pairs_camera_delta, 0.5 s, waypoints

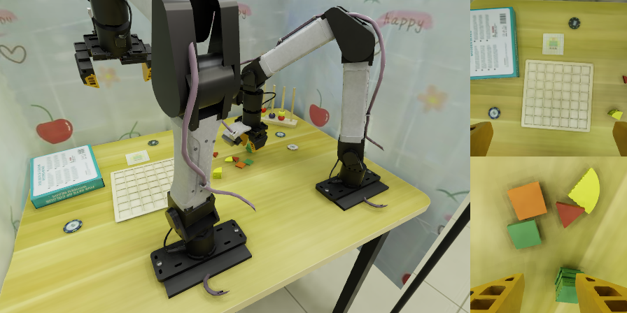R 47 -36 820, -3 79 62, -69 -46 56, 40. L -250 -172 549, -25 51 82, 87 -26 43, 94. Camera 474, 0 -83 -56

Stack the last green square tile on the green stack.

R: position x=-9 y=+14 z=-22 rotation rx=-0.7 ry=-11.9 rz=-3.6 grip=+1 | L: position x=+0 y=+0 z=+0
